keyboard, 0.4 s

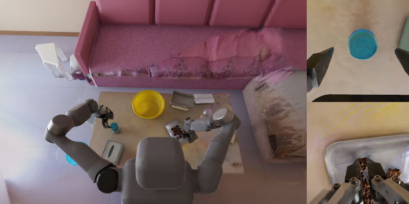R 286 1504 477, 0 100 0, -86 0 -50, 12. L -319 1351 555, 32 95 -1, -5 0 -100, 87. Camera 1523, 1 87 49, 100 -1 0

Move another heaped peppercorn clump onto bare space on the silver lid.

R> a2 r2 w1 z20
